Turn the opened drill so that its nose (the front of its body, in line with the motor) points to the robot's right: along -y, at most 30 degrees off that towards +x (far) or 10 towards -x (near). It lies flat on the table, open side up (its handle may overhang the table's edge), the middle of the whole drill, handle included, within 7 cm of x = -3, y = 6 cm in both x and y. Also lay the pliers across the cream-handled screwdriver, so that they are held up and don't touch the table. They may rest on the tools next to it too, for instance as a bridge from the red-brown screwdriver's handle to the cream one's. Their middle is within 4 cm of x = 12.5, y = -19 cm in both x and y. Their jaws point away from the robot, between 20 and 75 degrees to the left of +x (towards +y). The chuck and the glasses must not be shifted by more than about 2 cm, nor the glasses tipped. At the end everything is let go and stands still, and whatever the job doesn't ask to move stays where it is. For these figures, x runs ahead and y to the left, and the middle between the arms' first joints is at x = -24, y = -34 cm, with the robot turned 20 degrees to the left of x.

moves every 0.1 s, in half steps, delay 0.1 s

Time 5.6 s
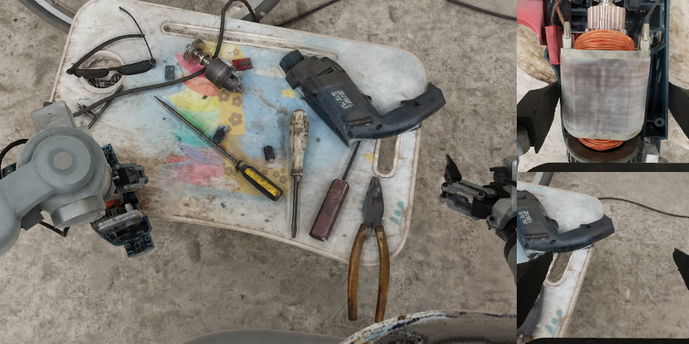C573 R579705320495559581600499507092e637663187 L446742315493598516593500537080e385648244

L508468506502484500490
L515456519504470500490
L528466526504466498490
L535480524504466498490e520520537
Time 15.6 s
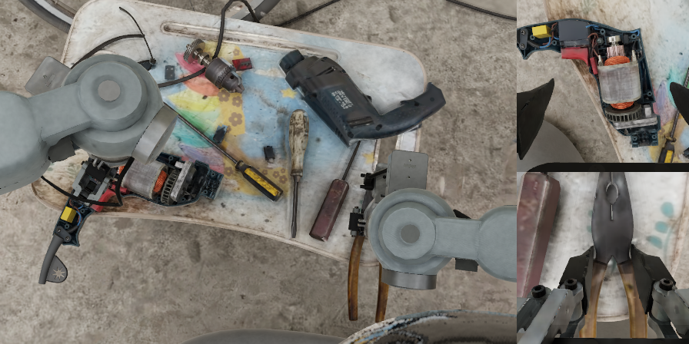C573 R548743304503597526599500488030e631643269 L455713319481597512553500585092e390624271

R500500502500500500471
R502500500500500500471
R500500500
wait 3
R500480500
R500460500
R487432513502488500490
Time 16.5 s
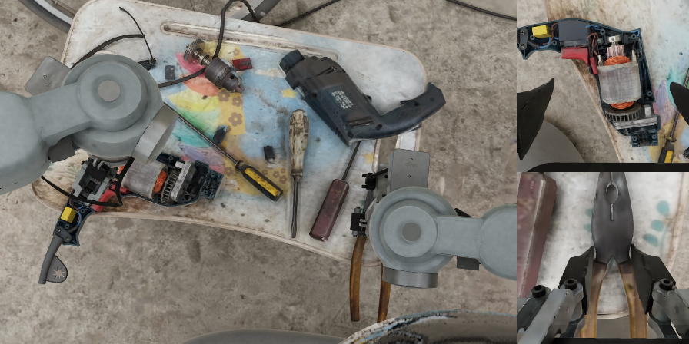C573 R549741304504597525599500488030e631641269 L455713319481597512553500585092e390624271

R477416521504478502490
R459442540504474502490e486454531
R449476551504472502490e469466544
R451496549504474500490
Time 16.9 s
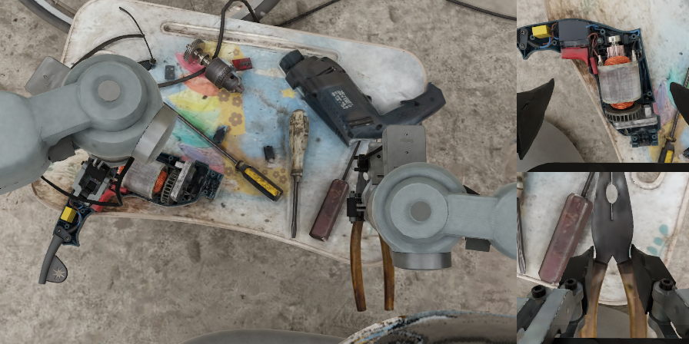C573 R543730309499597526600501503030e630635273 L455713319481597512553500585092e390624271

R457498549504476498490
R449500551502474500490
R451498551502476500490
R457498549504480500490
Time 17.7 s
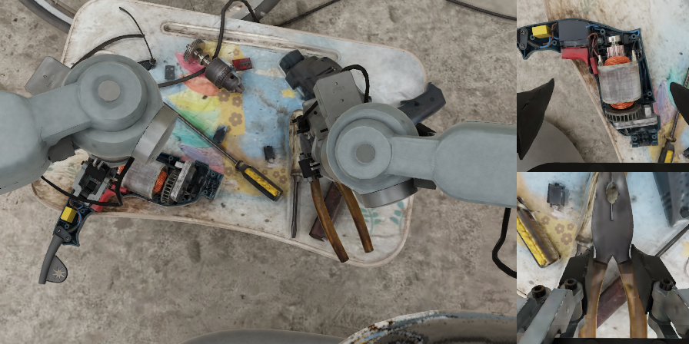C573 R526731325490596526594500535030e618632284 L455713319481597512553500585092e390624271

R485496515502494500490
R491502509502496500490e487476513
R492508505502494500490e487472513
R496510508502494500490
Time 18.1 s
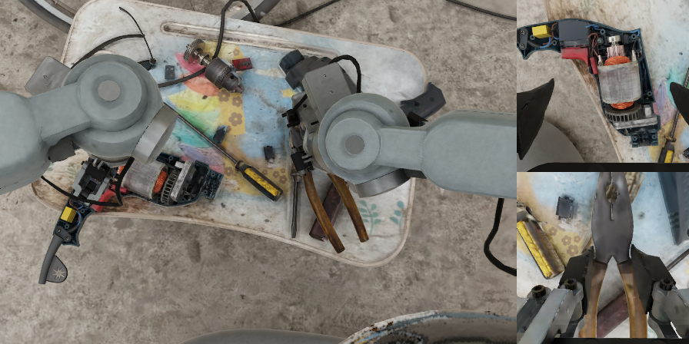C573 R523731328489596526592500539030e615630287 L455713319481597512553500585092e390624271

R496512508500496500490
R494512506500496500490
R492512503500494500490e487484509
R496508500e489476509
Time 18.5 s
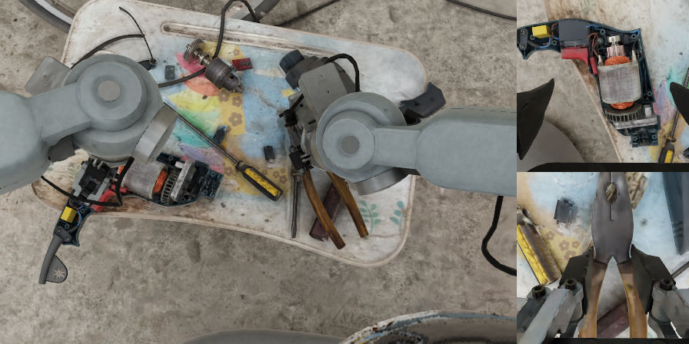C573 R523734329488596526591500542030e613628288 L455713319481597512553500585092e390624271

hold
R498498504
R496498502
R496496500
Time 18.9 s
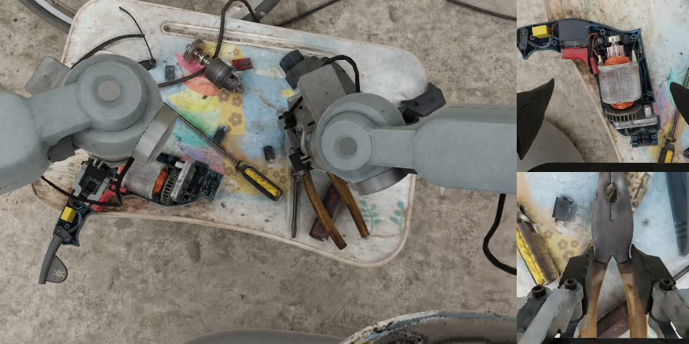C573 R523735329488596526590500543030e612626289 L455713319481597512553500585092e390624271

R496496500
R496498500
R498498500
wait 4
R500504500
R500508500
R500508500500500500526
R502508498500500500526
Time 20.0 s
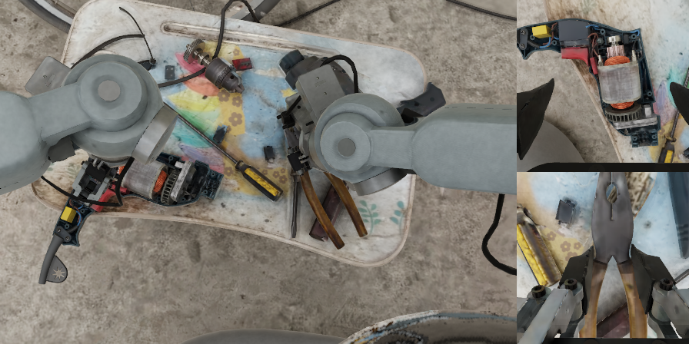C573 R522735329487596526590500543030e612626289 L455713319481597512553500585092e390624271

R502506500500500500524
R502506498498500500510e498492502
R504506496e498492502
R506506498
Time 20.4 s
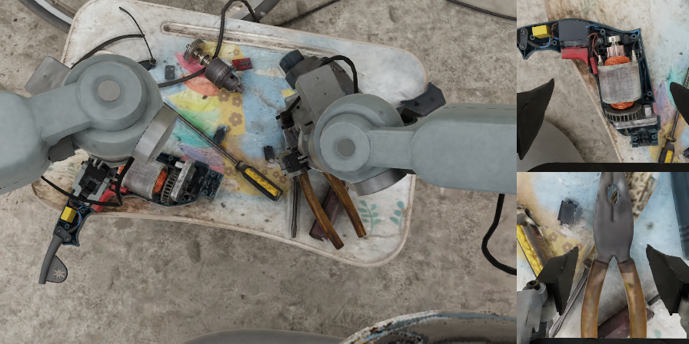C573 R522735329487596526590500544055e612626289 L455713319481597512553500585092e390624271

R502504498
R502504498
R504478492
R507452486
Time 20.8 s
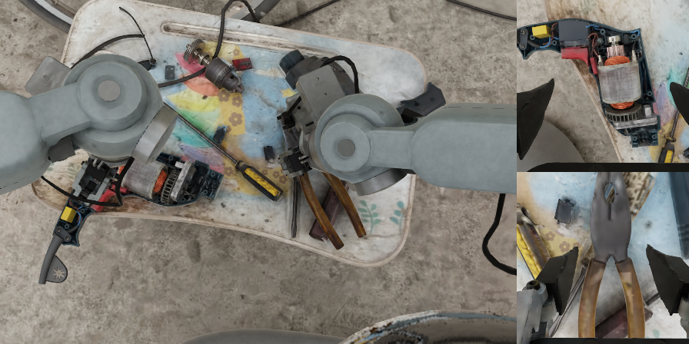C573 R522735329487596526590500543055e612624289 L455713319481597512553500585092e390624271

R509416485
R509398481
R509388485
R507388486
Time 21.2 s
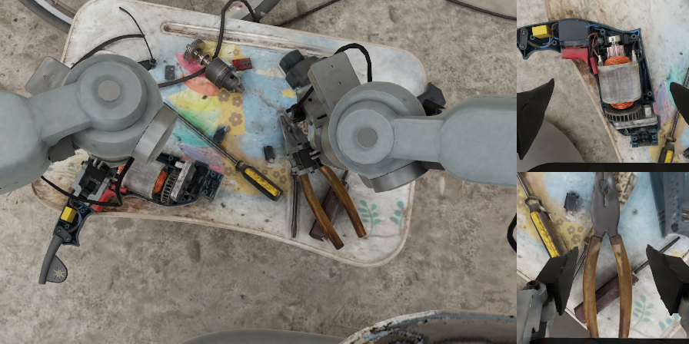C573 R525719325488596525590500543055e617616287 L455713319481597512553500585092e390624271

R504432494
R498474500
R500500496
hold
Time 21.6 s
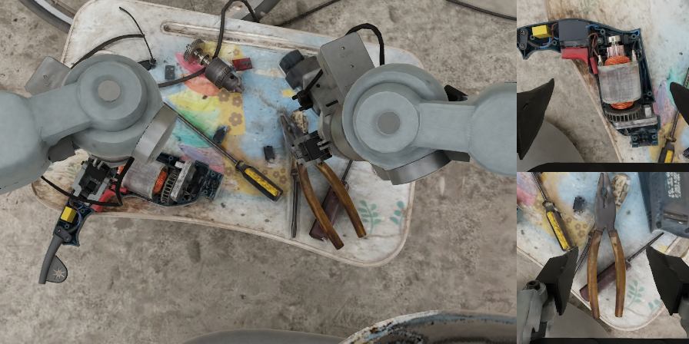C573 R526708324487596526590500543055e620609285 L455713319481597512553500585092e390624271

hold
hold
hold
hold
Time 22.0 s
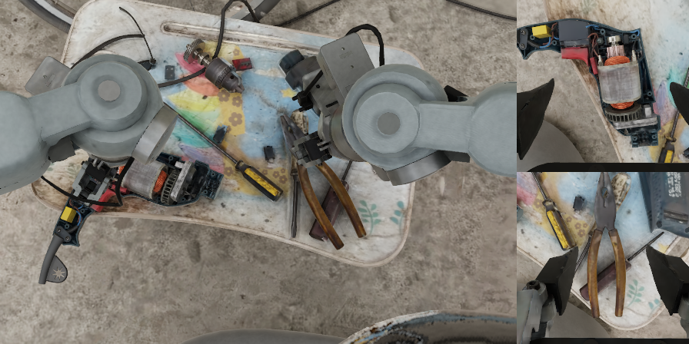C573 R526708324487596526590500543055e620609285 L455713319481597512553500585092e390624271

hold
hold
hold
hold
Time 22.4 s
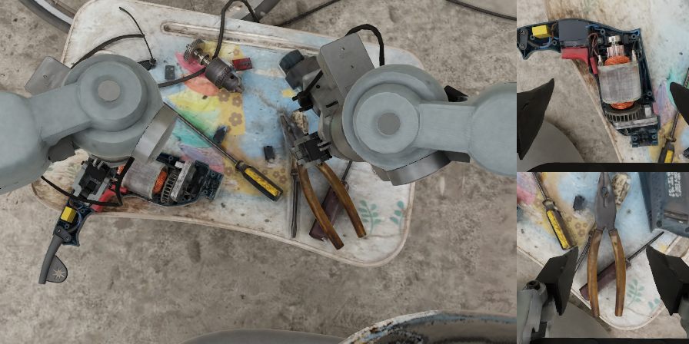C573 R526708324487596526590500543055e620609285 L455713319481597512553500585092e390624271

hold
hold
hold
hold
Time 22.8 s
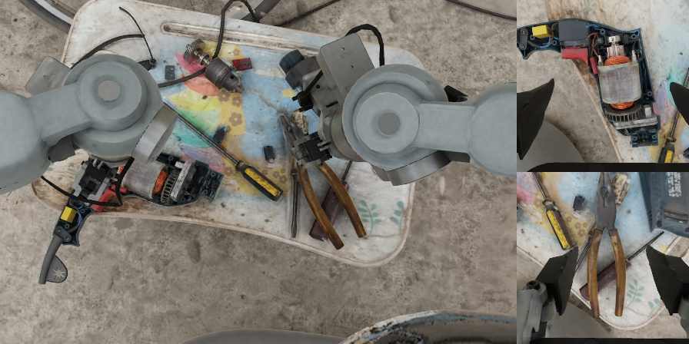C573 R526708324487596526590500543055e620609285 L455713319481597512553500585092e390624271

done
